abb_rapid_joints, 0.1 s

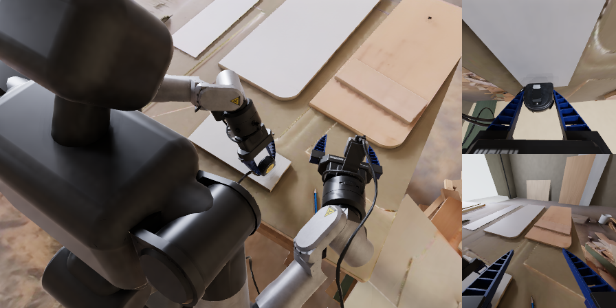R joints 11 -18 -25 -121 113 -47 47, 437 -319 231, 92 26 -28, 27 -96 0, 102. L joints -61 12 -55 -61 -108 -62 145, 368 -141 58, -5 -51 -86, 98 -18 5, 60. Camera -102 -323 959, 42 28 -86, 54 -84 -1
T_ROB_R: MoveAbsJ [10.6,-17.7,-24.6,-120.6,112.8,-46.6,47.2], vmax, fine, tool0;
T_ROB_R: g_MoveTo 102.2;
T_ROB_L: MoveAbsJ [-60.5,12.0,-54.8,-60.9,-108.2,-61.7,145.0], vmax, fine, tool0;
T_ROB_L: g_MoveTo 60.1;

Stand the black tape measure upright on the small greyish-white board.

T_ROB_L: MoveAbsJ [-62.4,13.0,-59.5,-59.8,-103.8,-58.4,145.1], vmax, fine, tool0;
T_ROB_L: g_MoveTo 19.3;
